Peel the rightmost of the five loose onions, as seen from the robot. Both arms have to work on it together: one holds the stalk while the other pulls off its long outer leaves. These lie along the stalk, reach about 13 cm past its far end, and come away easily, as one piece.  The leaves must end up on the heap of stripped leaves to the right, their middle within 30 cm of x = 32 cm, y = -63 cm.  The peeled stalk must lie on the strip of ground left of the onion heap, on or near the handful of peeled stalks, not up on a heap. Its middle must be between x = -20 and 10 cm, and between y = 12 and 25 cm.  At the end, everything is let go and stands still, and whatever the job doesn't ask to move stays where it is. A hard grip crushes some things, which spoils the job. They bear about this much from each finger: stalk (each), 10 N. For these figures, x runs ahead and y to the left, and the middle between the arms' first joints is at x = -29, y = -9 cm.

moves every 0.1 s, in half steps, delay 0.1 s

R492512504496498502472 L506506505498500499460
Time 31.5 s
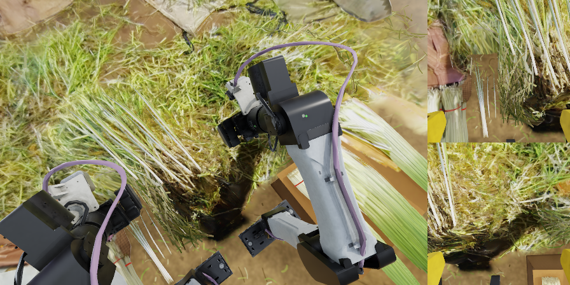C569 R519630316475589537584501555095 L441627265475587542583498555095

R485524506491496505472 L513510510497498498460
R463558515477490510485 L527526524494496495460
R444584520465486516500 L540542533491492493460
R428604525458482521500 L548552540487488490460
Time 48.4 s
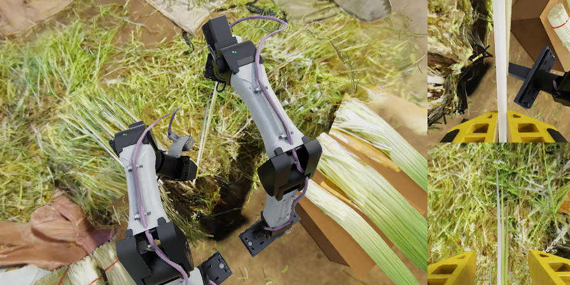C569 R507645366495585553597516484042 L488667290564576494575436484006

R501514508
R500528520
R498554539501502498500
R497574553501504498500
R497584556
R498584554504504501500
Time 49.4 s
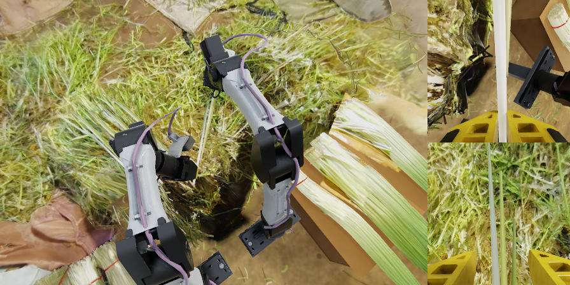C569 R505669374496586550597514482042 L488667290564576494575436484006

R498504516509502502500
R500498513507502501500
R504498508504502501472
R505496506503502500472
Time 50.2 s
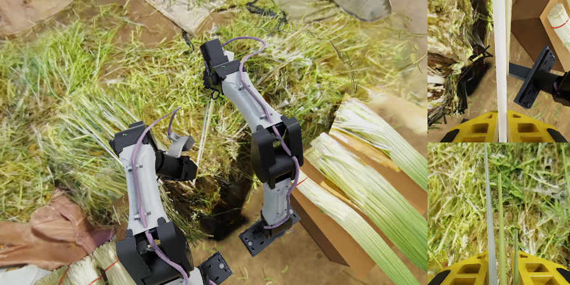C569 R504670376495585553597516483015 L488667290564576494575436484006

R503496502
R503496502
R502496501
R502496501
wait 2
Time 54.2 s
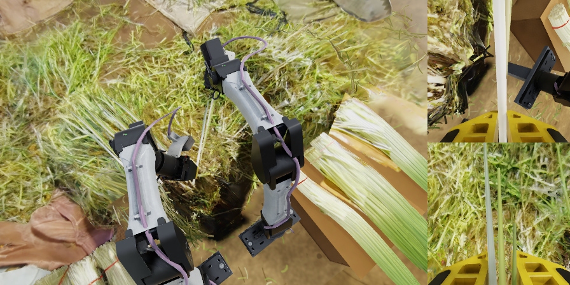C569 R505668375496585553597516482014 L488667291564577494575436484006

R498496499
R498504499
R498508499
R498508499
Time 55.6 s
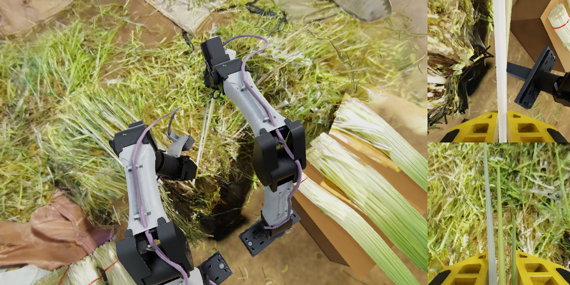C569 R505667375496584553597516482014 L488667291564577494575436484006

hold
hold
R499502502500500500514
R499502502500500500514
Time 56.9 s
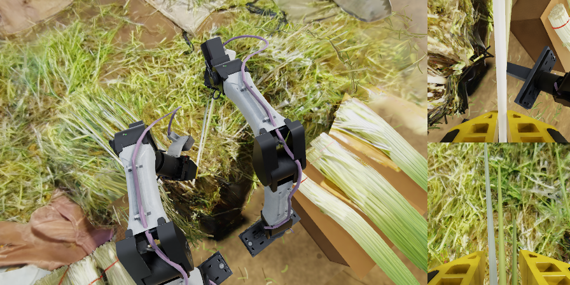C569 R505667375496584554597516482027 L488667291564577494575436484006

R500500500500500500484
R500500500500500500492
hold
hold
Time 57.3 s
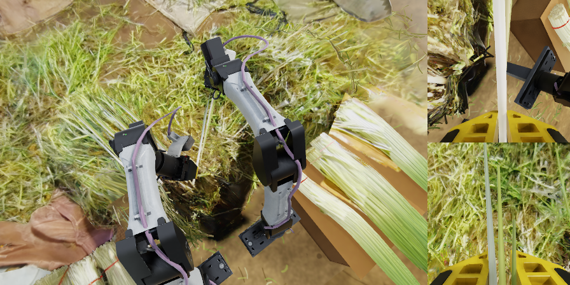C569 R505667375496584554597516482012 L488667291564577494575436484006

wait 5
R500500500500500500509
R500500500500500500509
R500500500500500500505
hold
hold
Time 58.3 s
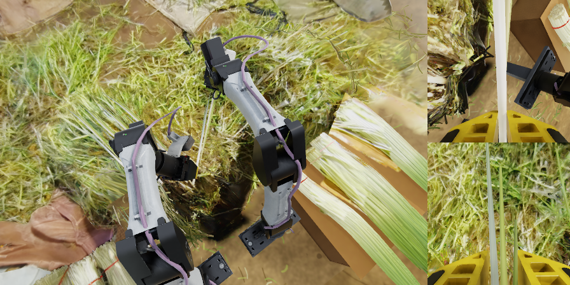C569 R505667375496584554597516482021 L488667291564577494575436484006

hold
R500500500500500500490
R500500500500500500490
R500500500500500500494
hold
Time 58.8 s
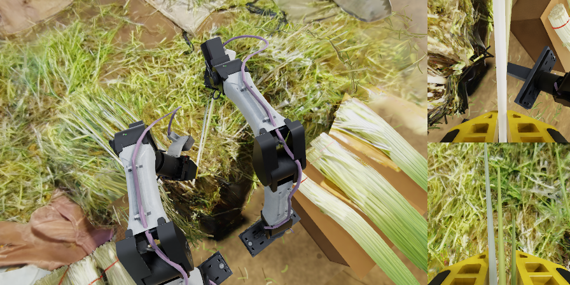C569 R505667375496584554597516482014 L488667291564577494575436484006

hold
hold
R500500500500500500506
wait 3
R500500503 L500500497
L498500496
R501500506 L497500490
R503500510 L498500486
R502500517 L496500476
R503498525 L493498467
R502496537 L488494453502500504500
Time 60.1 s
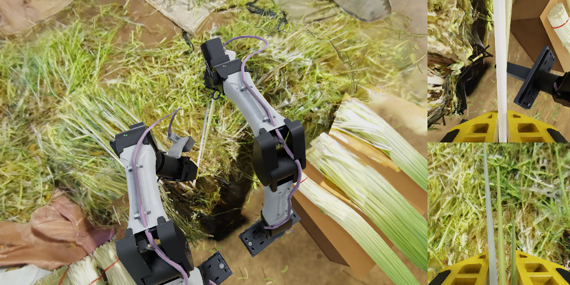C569 R505668375497585553597515482014 L488669289566575493574434486006

R507494543 L486486446505502506500
R522498550500498497500 L471484420509494517500
R531506554498496496500 L458486394510486526500
R544514551495492494500 L441490384509472537500
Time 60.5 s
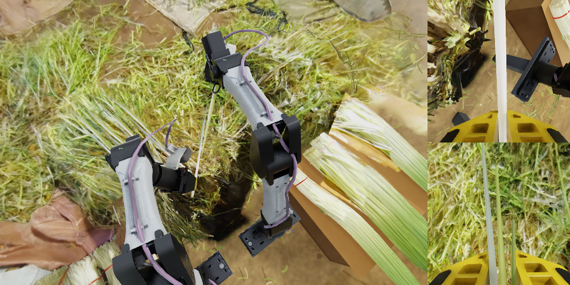C569 R507667383497583556597516481013 L486668277564577495576436491006

R551520545495490491500 L431492396512464547500
R555520540495488491500 L427500408506458555500
R553518539496488489500 L423506410500452558500
R552516540497486490500 L420508410493450561500
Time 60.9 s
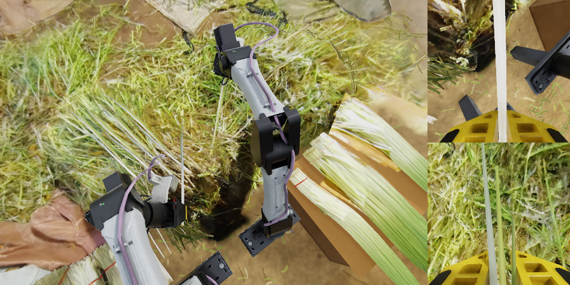C569 R516669391500583555598512482013 L478666259546588510588454506006

R551516542497486490500 L418508406489448563500
R551520542497486490500 L417506405486446560500
R551522542497486490500 L415506401484446556500
R551528539497486490500 L416512400482446549500
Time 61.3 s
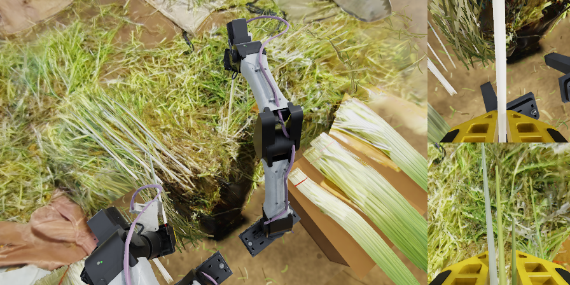C569 R525671398502583556599507486013 L468666244518597514592478534006

R552532538497486490500 L417516398481448541500
R550536536499486492500 L423544400484452531500
R547540537501486493500 L426568402489456524500
R542544537502486494500 L443606426491474518500
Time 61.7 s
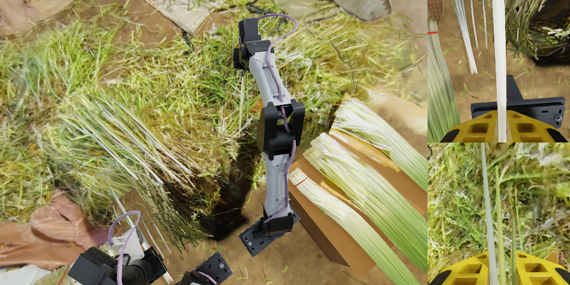C569 R534677402504584555599502489013 L459673227504600509577491563006

R539544541506486495500 L451626452495488519500
R535548540508488496500 L456638476496500522500
R532552537510488497500 L453640486497502523500
R530566530507488498500 L446642491498502526500
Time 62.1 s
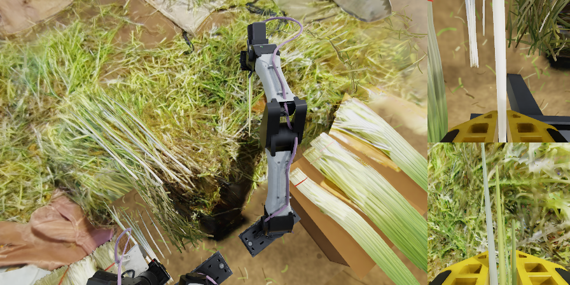C569 R540683407504582557600500493013 L460696221509599506572489569006

R526578525504488498500 L441642495498502529500
R524584521503490500500 L435642495498502532500
R521582519504490501500 L427642499499502534500
R519580517506490502500 L420640502499502537500
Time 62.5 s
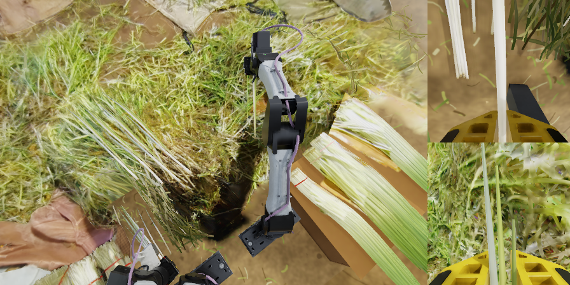C569 R544694409504581558600498496013 L464721219515599505571486568006

R520578520509492502500 L412638503501502541500
R515566519509492502500 L404604507502502547500
R514556518507492501500 L398574507503502548500
R507546513506494502500 L398550507502500547500
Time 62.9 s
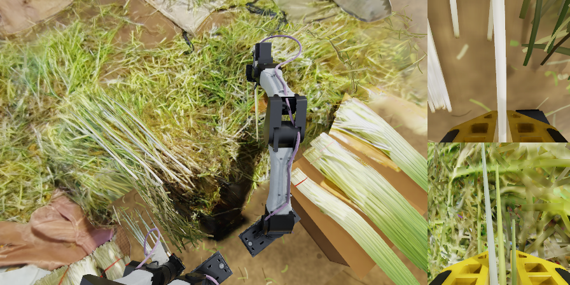C569 R547704410503580560600498497013 L464741219513599504572487568006

R503542512505494504500 L419544503499500537500
R502542507503494502500 L442538500499500527500
R502544504 L451532498497500523500
R502540501 L458522498498500519500
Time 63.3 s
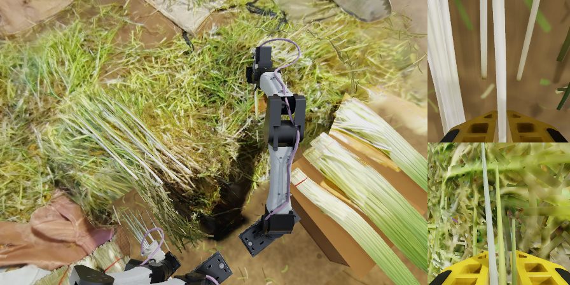C569 R548707411502578562600498498013 L458748220505600506573493568006

R502536501 L461516498498500519500
R503528500 L465508496498500516500
R503524500 L468504496496500515500
R503524500 L468500496496500515500
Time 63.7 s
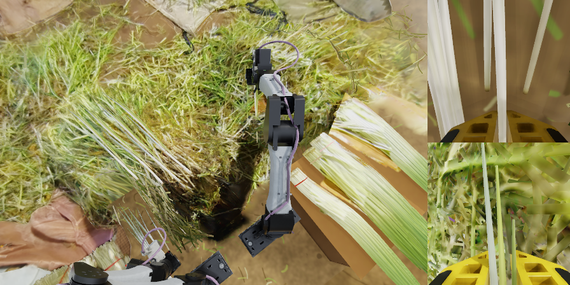C569 R548709412502578563600498498013 L457750220503600506573494568006

R504524498 L471500495497498513500
R501524498 L474500495496498512500
R502520497 L476500494496498512500
R501514498 L479500494495498509500
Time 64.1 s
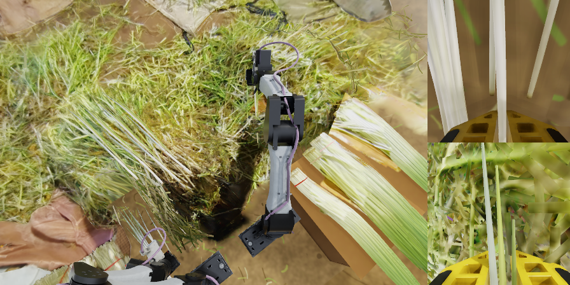C569 R548711412501578562600499499013 L455750220500600506574496568006

R500504500 L485500496497498508500
L490500497
L497500498
hold
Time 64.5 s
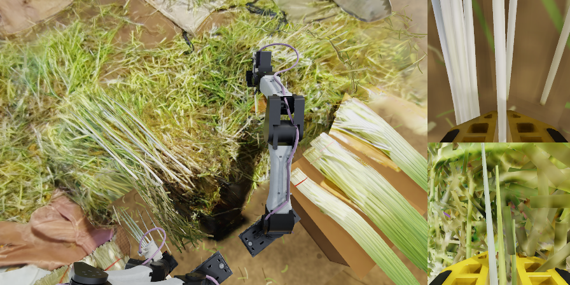C569 R548712411500579562600499500013 L452750220496600504573500568006

L504500501
L504500501
L506500499
L506500499
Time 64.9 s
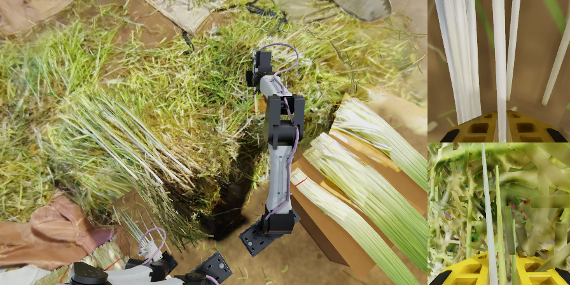C569 R548712411500579562600499500013 L453750220496600504573500568006

L504500501
L504500501
L504500501
L506500499
L506500499
L504500501
L504500501
L504500501
L504500501
hold
R500502500500500500533 L503502500501502498514
R500506500500500500533 L503504500501502498511
R500506500500500500518 L502504501501502498507
R503506500 L497502498
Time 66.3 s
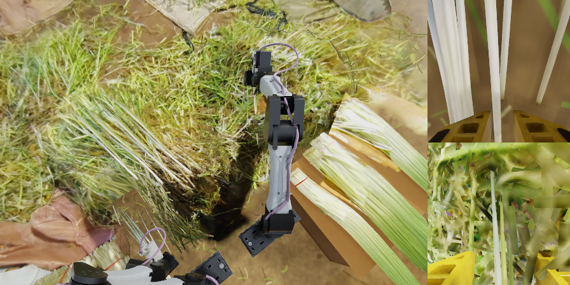C569 R547712411500579561600500501045 L454750220498600506573498568017

R503500500 L494494498
R504494498 L492488497
R502478494 L492468497
R503460490 L491448498
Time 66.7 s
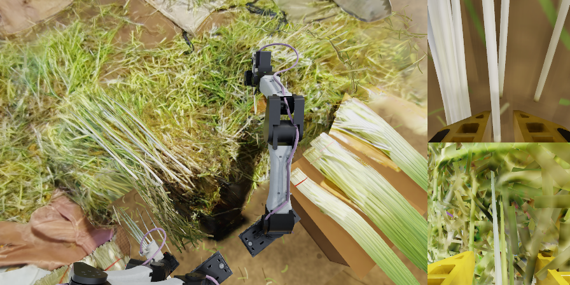C569 R547712411500579561600500501045 L454749220499600505573497568017

R503430482 L490422500
R504402475 L496408499
R502370468 L505394496
R502346468 L519388495495502491500
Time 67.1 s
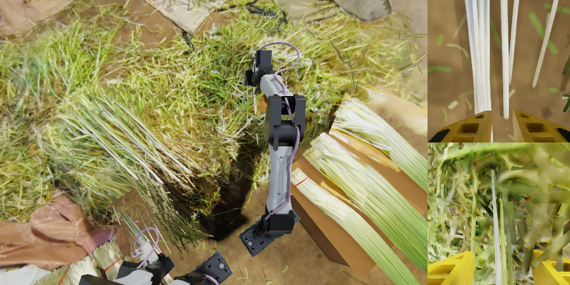C569 R547706409500580560600500501045 L450734221491599507573502569017

R503352467 L532394492494502485500
R501372463 L536404493493502482500
R501408466 L539430489493500479500
R502430471 L535450491493500482500
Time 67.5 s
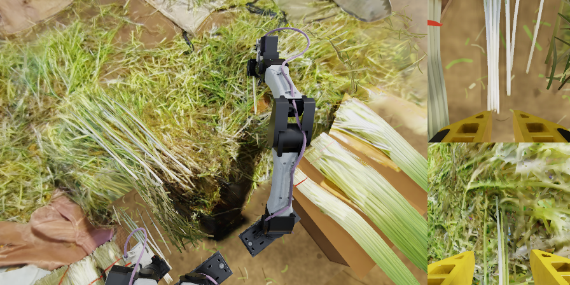C569 R547689407500578562600500501045 L450718221491599507573502568017

R502444478 L525472491495500486500
R502448484 L512482494496500492500
R503444490 L497486498
R503442492 L484486501
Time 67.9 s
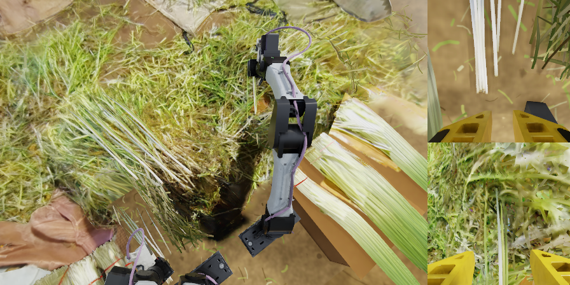C569 R547690405500581559600500501045 L456717219501600505573496569017

R502440494506502499500 L478486503498502509500
R502444497507502501500 L476488502498502509500
R503460500506502499500 L479490501498502509500
R503484500 L486492499498500506500
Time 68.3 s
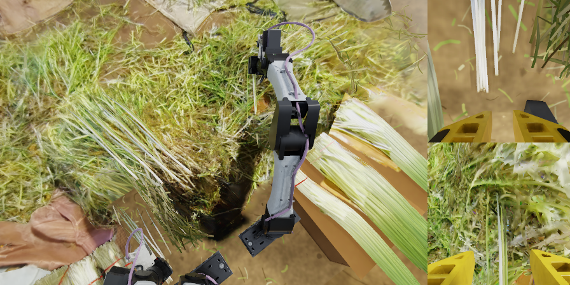C569 R547681405500578562600500501045 L454715219499600505573497569017

R502510497 L493496499
R501520496 L497498500
R500518497
R500518497
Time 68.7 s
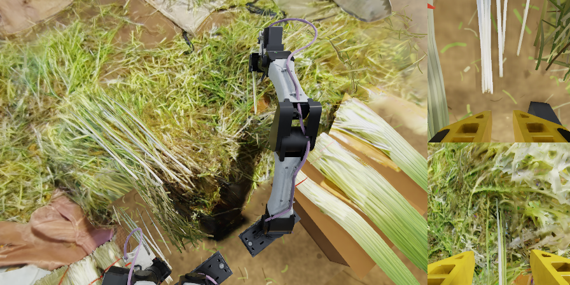C569 R548680405500578562600499500045 L453715219497600504573499568017

R500516500
R498516499
R498516499
R498516499
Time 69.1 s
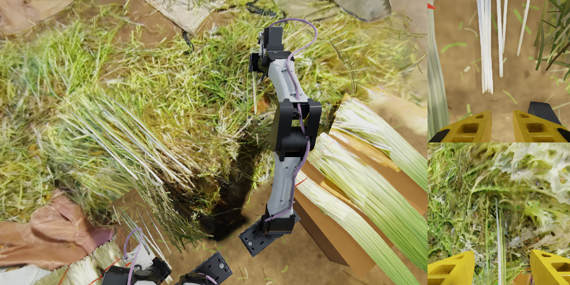C569 R548680405501578562600499500045 L453715219497600504573499568017

R498516499
R498516499
R498514499
R498514499
R498514499
R498512499
R500506500
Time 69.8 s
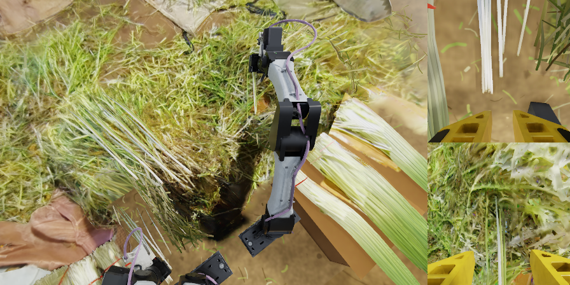C569 R548682404501579561600499500045 L453715219497600504573499569017

hold
R500496503
R500496503
R500496503
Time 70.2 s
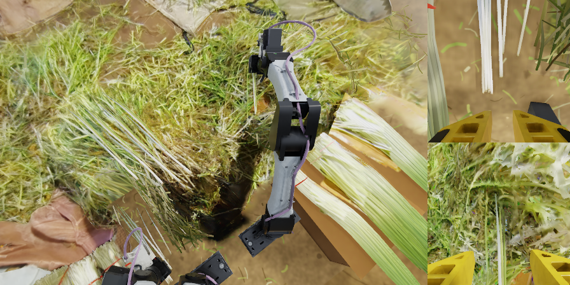C569 R548682404501579561600499500045 L453715219497600504573499569017

R499496502
R499496502
R499496502
hold
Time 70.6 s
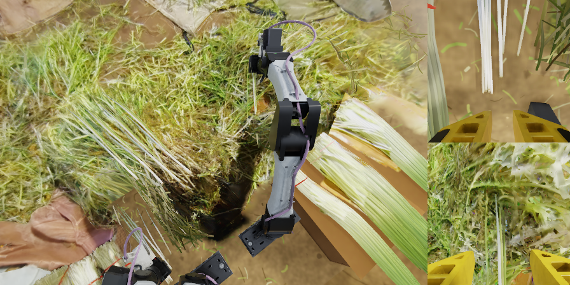C569 R548682404501579561600499500045 L453715219497600504573499569017

hold
hold
hold
hold
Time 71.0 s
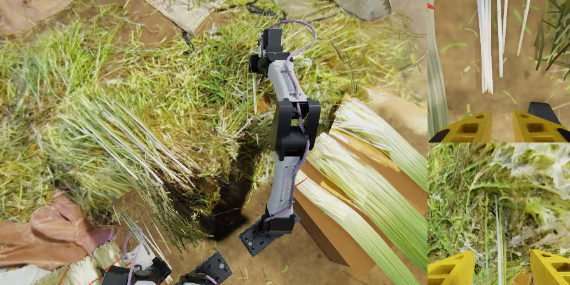C569 R548682404501579561600499500045 L453715219497600504573499569017

hold
hold
hold
hold
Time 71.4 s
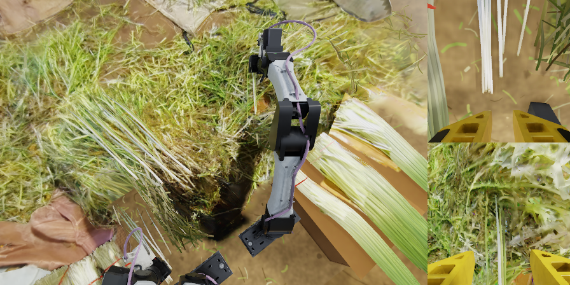C569 R548682404501579561600499500045 L453715219497600504573499569017

done
